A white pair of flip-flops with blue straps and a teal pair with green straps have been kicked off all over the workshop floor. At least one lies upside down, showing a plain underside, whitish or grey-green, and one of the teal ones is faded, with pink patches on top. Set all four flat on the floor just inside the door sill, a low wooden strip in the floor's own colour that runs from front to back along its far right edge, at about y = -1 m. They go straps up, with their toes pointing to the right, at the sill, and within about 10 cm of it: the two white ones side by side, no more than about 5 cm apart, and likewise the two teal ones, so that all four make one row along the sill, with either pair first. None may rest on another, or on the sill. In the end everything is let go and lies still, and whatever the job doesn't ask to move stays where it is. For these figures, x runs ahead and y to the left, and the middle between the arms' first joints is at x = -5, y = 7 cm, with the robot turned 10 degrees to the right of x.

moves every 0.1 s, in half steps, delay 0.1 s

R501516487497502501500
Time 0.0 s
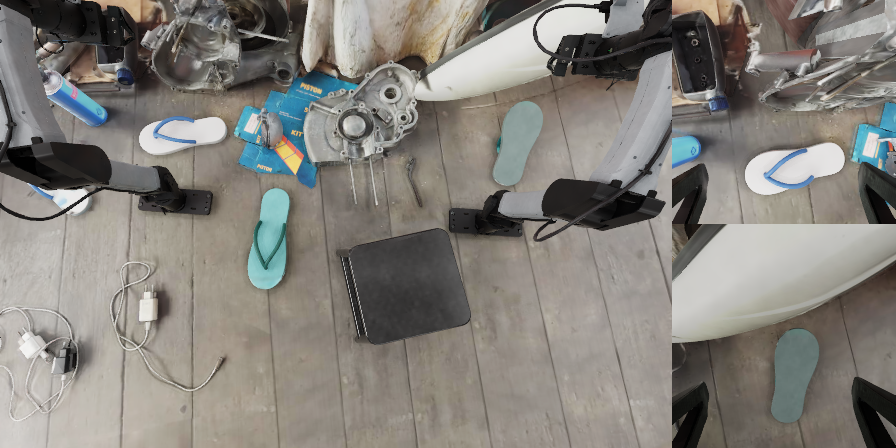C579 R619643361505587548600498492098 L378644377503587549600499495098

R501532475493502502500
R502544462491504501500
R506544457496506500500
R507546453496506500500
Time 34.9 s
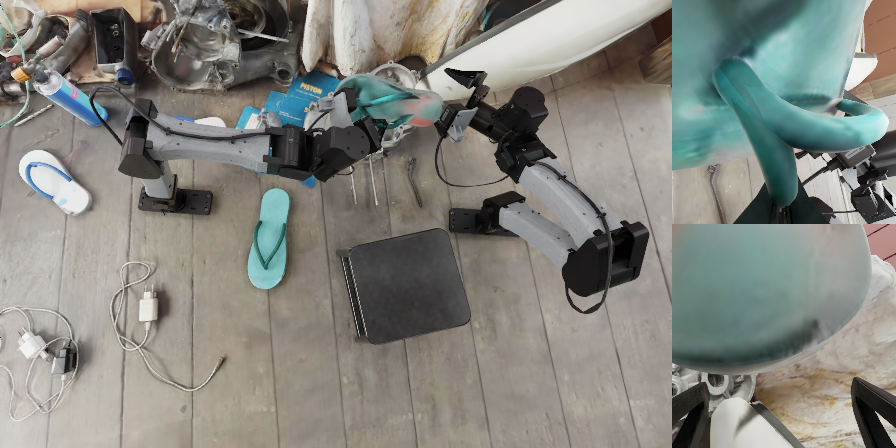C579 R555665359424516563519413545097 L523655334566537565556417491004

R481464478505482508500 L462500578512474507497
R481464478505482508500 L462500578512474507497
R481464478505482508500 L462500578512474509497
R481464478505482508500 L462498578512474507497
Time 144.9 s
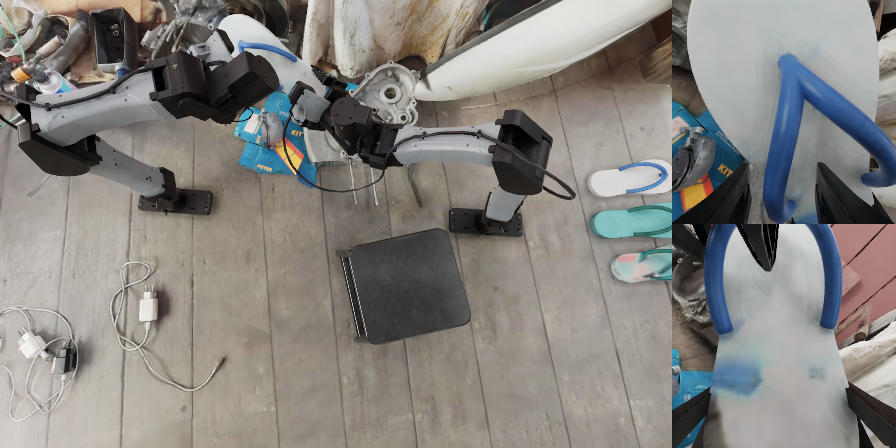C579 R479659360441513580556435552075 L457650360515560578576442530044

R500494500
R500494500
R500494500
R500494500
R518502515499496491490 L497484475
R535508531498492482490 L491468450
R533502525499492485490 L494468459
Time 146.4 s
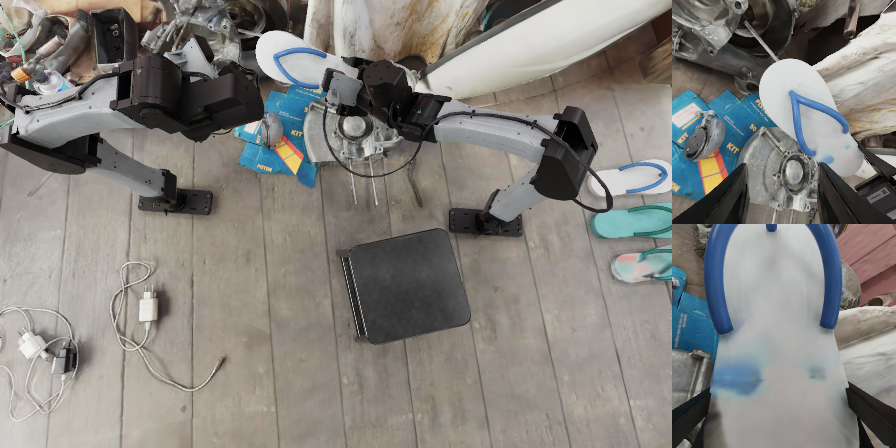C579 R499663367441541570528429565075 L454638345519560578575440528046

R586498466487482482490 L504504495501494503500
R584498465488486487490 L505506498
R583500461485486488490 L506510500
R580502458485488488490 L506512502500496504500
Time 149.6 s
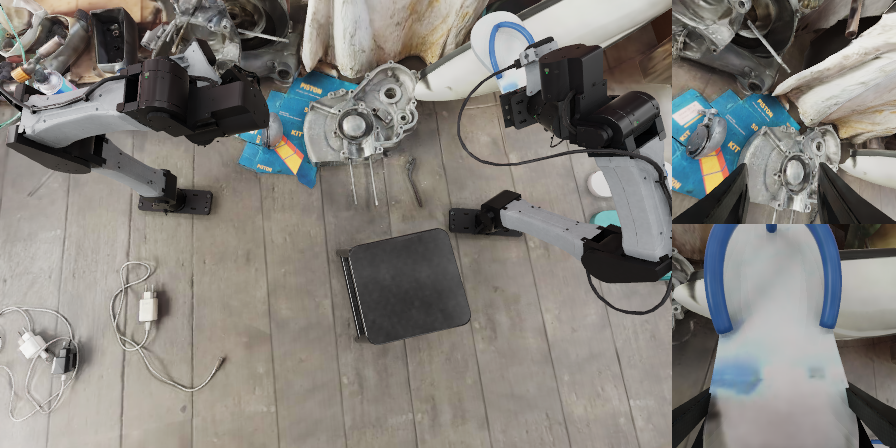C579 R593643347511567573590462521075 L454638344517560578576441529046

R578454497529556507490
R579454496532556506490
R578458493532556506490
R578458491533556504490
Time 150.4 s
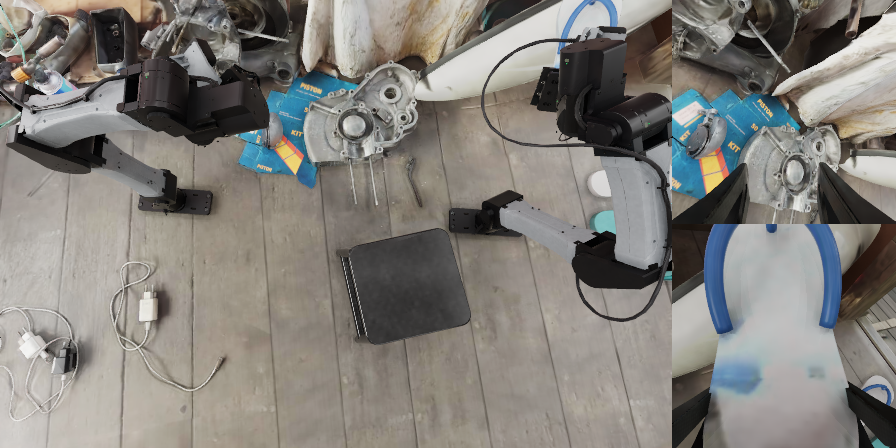C579 R612635347545552572589471465075 L454638344517560578576441529046

R584492481526558495490
R584510476519558490490
R586534477511558489490
R585546479507558488490
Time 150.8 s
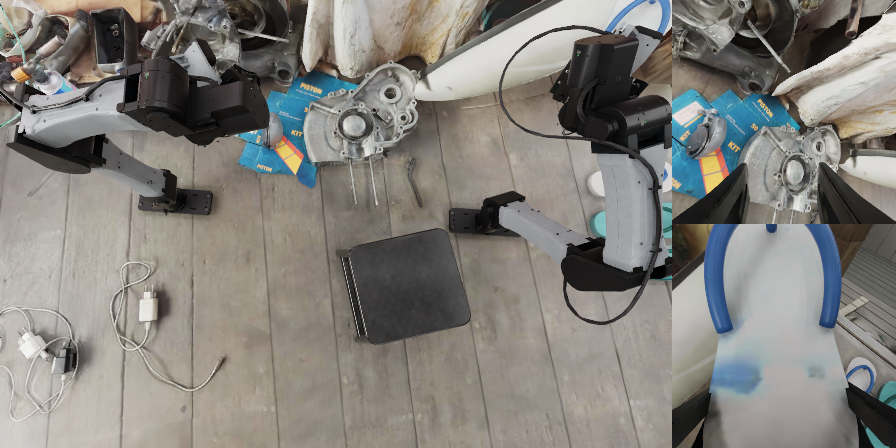C579 R623633346564544563575478438075 L454638344517560578576441529046

R581558479500552489490
R574564479495546490490
R563562481492538493490
R559568486488534493490
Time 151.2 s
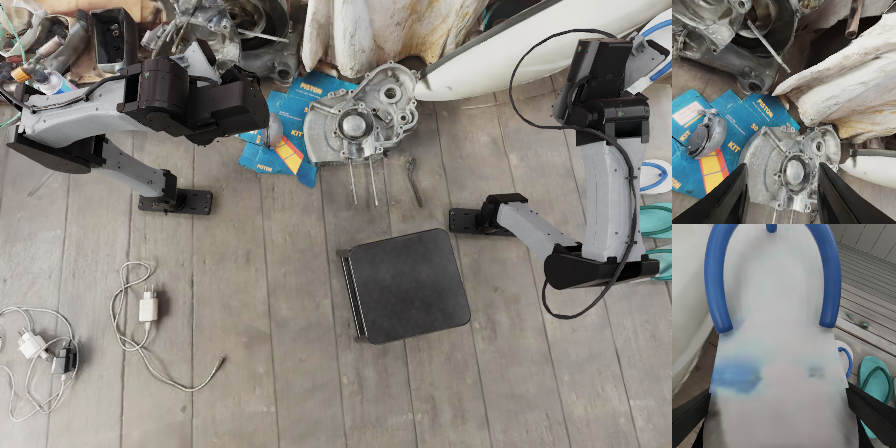C579 R636641345579542545556479420075 L454638344517560578576441529046

R559572490489532496490
R557578490486530497490
R554580493485526501490
R553582496485522505490
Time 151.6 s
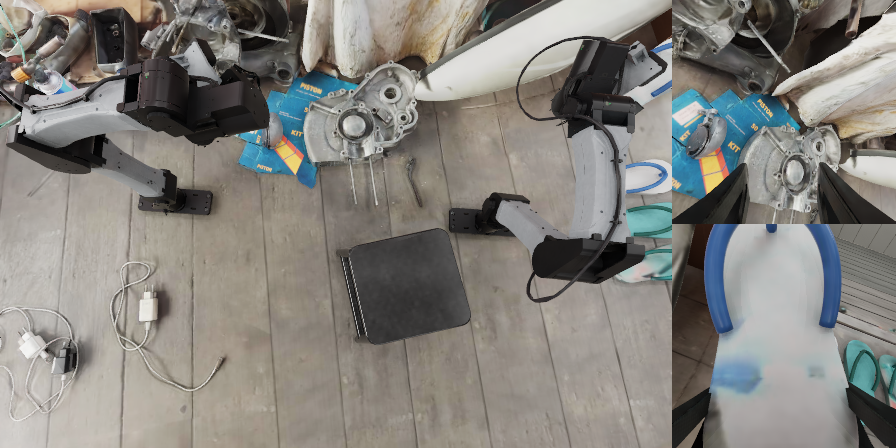C579 R645651345586543529541478412075 L454638344517560578576441529046

R550582498487520506490
R549584499491516507490
R551586500492514510490
R549584499490514509490
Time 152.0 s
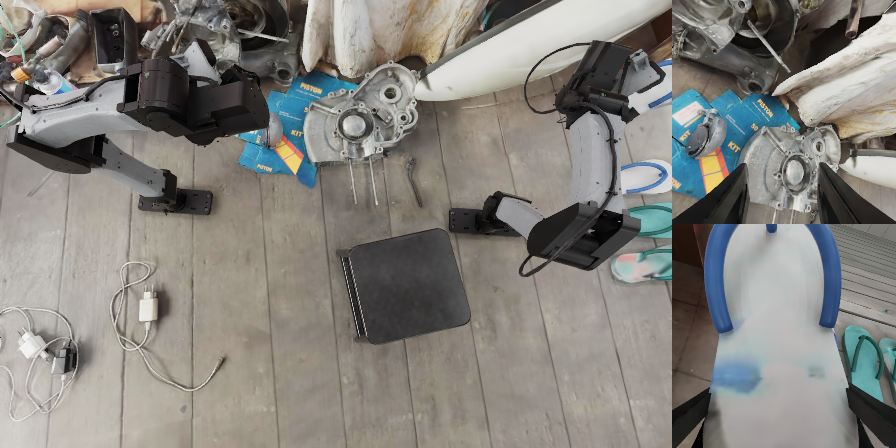C579 R655662347587547518531479407075 L454638344517560578576441529046

R547586501489512511490
R546586502494510511490
R547584501496510511490
R545584500496510511490
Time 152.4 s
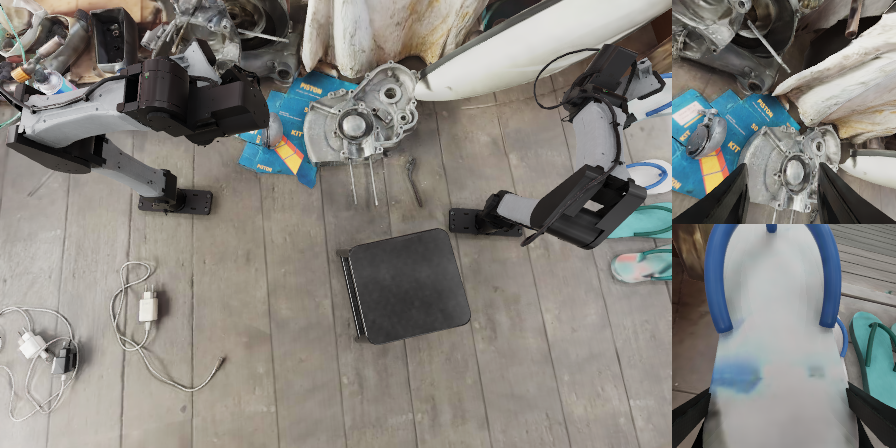C579 R664672350585551512524483404075 L454638344517560578576441529046

R545586500498510512490
R543584499498508510490
R542586497500508511490
R541588494502508511490
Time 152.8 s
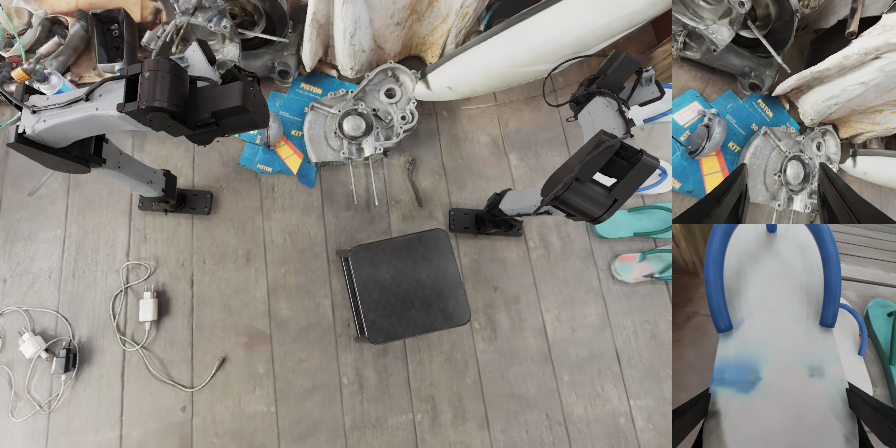C579 R674683353583555509519487403075 L454638344517560578576441529046

R538588491502508511490
R536590490502508511490
R531586491503506510490
R524578488501506509490
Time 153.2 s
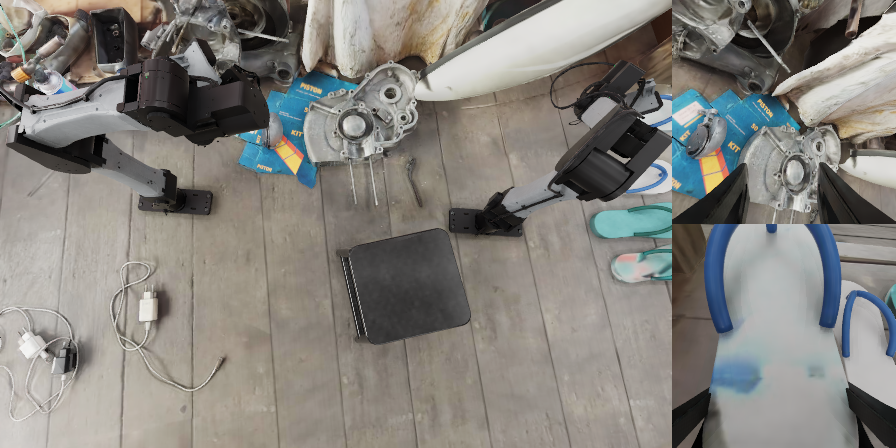C579 R683695355581558508514493401075 L454638344517560578576441529046

R514570486501504509490
R508560484500504506490
R506552483500502506490
R503548482498502506490
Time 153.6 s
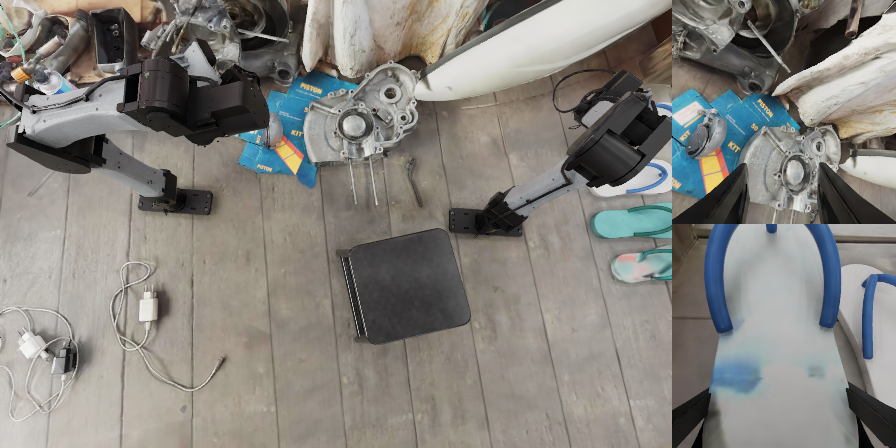C579 R688703356580560509512498401075 L454638344517560578576441529046

R496540481496502505490
R493536480496502505490
R493534480
R494536481
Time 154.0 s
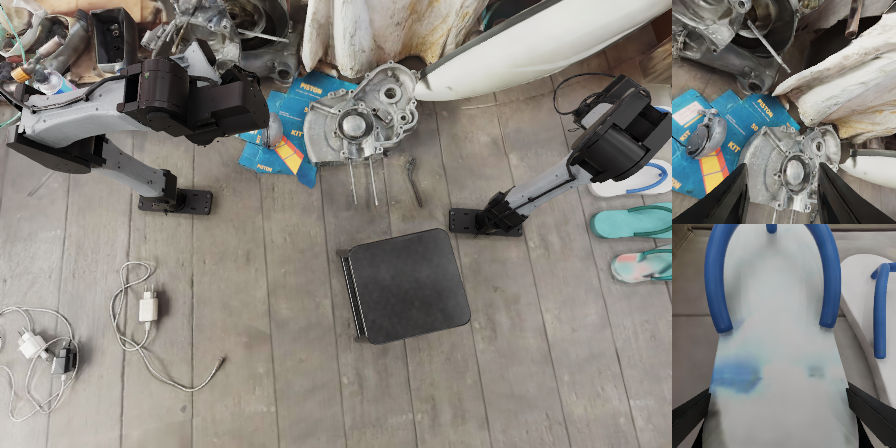C579 R689706356579561509512499401075 L454638344517560578576441529046

R493538480495502502490
R493538478495502502490
R491534478494504504490
R490528477494502504490
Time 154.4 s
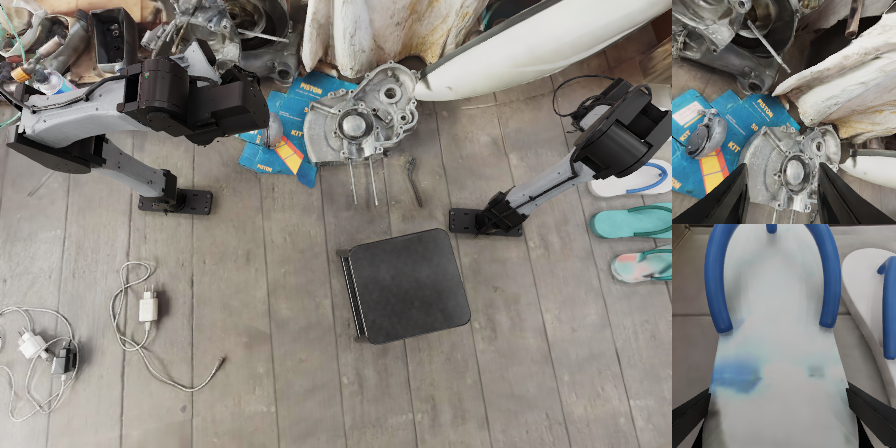C579 R691709356579561510512501401075 L454638344517560578576441529046

R489522479495502502490
R489518479493502502490
R488518481493502502490
R488518481493502502490
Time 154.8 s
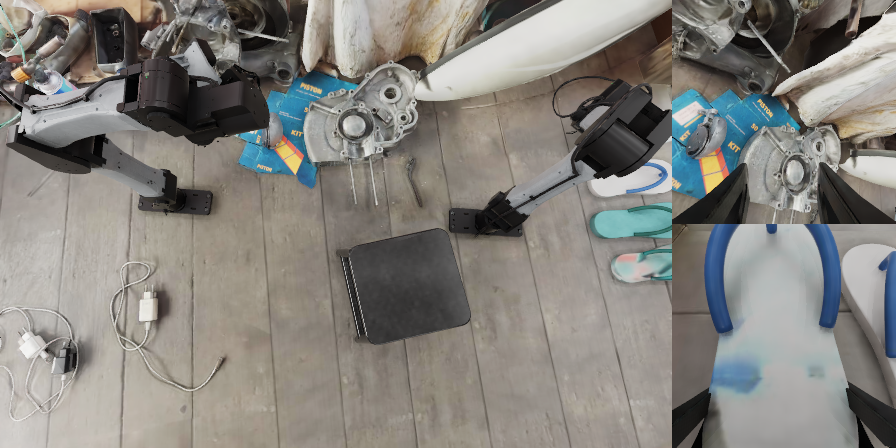C579 R691710356579561510512501401075 L454638344517560578576441529046

R489518479493502502490
R488518481493502502490
R488518481493502502490
R488518481493502502490
R488518481493502502490
R489518479493502502490
R492514482493502502490
R496506488
R497504490
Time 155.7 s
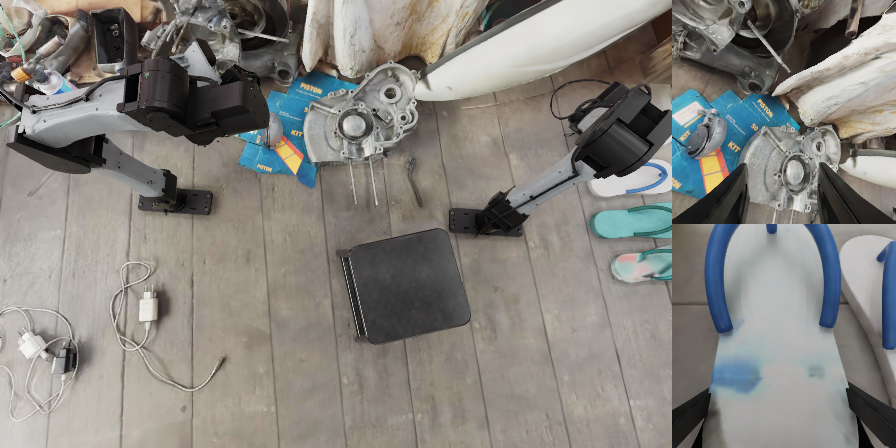C579 R690712355578562509512500401075 L454638344517560578576441529046

R497504490
R497504490
R497504490
R497504490
R497504490
R497504490
R499502491
R498502493
hold
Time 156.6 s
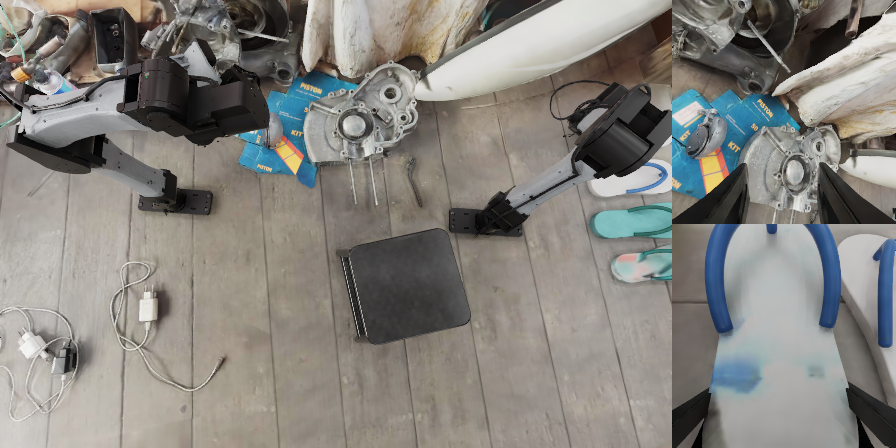C579 R689712354578562508511499401075 L454638344517560578576441529046

hold
R503504499
R503510499
R503512499
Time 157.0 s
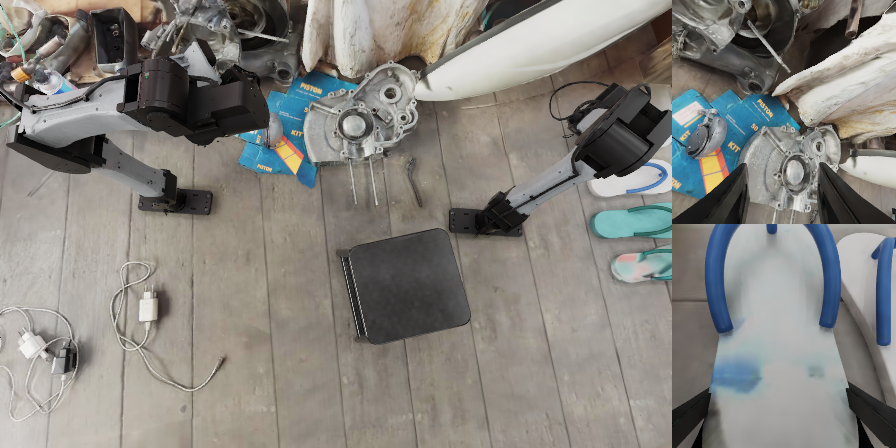C579 R689713354578562507511498401075 L454638344517560578576441529046

R503508499
hold
R504498500
R504496500
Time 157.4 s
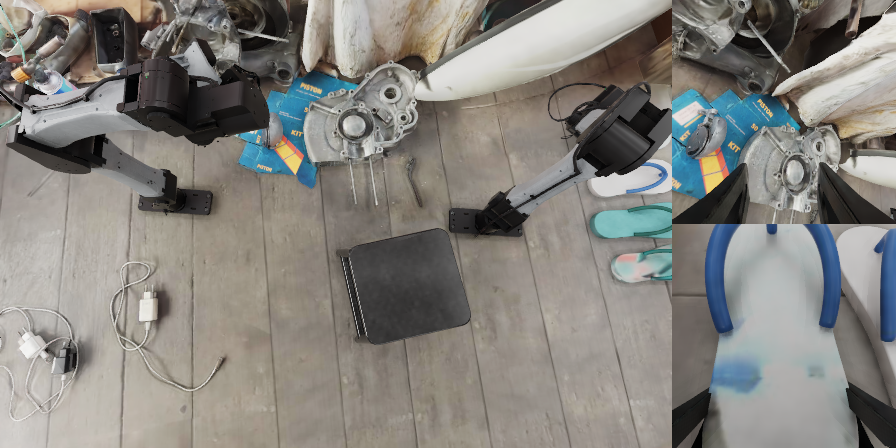C579 R689714353578563507511498401075 L454638344517560578576441529046

R504496500
R504496500
R504498500
R504498500
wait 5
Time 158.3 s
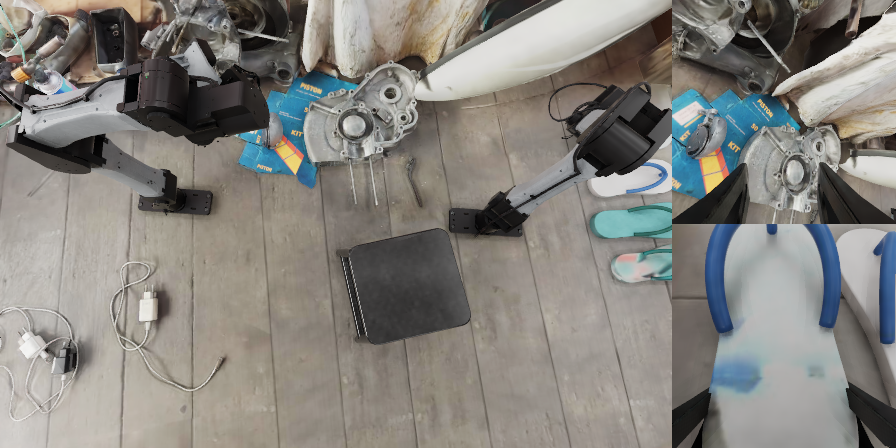C579 R689714353578562507511498401075 L454638344517560578576441529046

hold
R499508502
R499514504502500501490
R497520501
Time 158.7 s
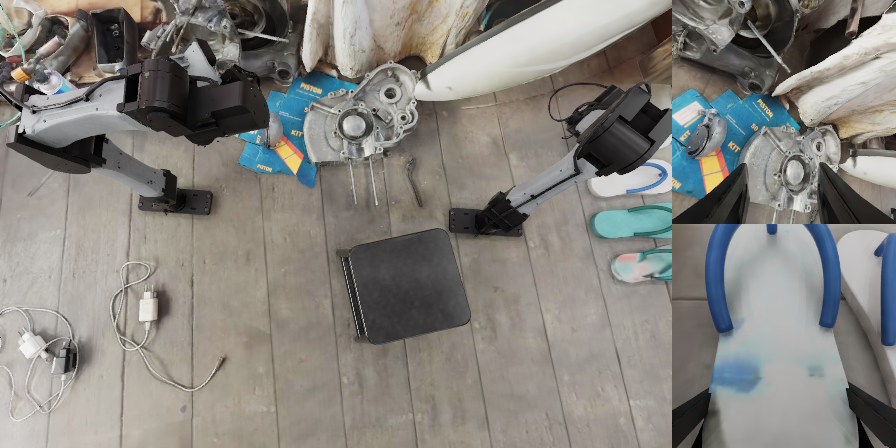C579 R690714354578562507511498401075 L454638344517560578576441529046

R496514500
R497514501
R497514503
R497514503
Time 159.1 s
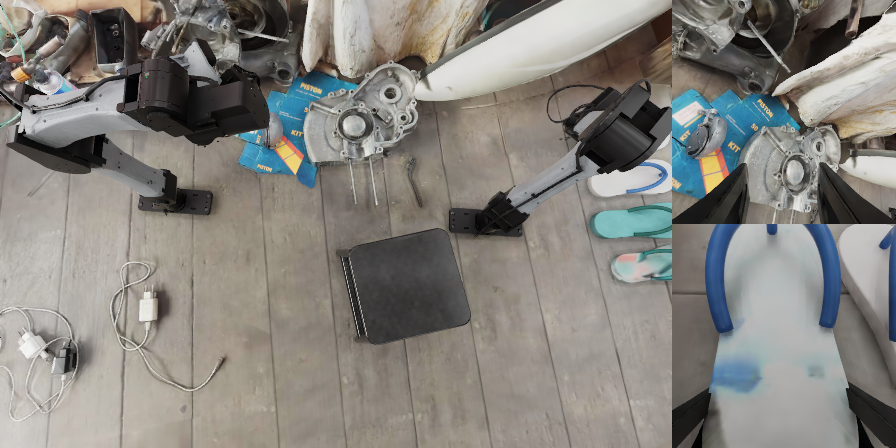C579 R690717354578562507511498401075 L454638344517560578576441529046

R496514500501502503490
R497510503
R497506503
R497504503
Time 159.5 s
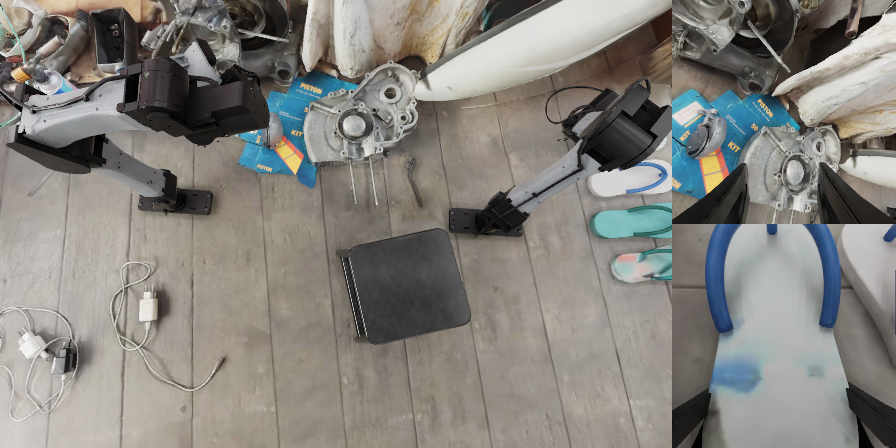C579 R690718354578562507511498401075 L454638344517560578576441529046

R497504503
R497504503
R497504503
R497504503
R497504503
R497504501
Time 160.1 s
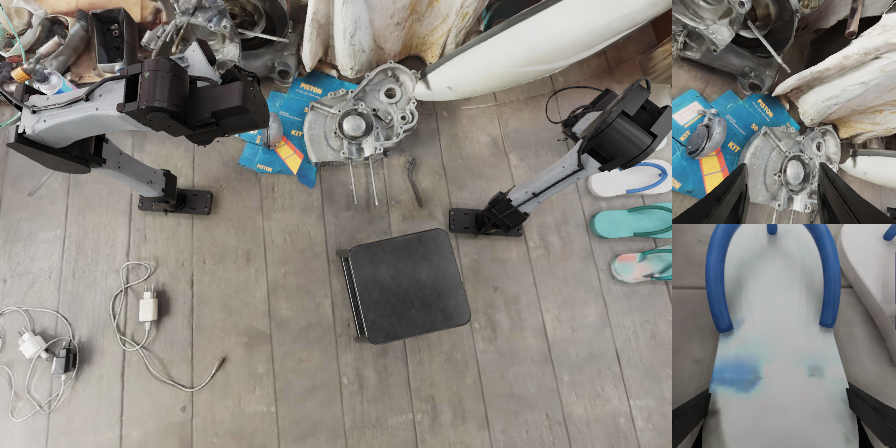C579 R690718354578562507510498401075 L454638344517560578576441529046

hold
hold
hold
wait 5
R500502500498500499524
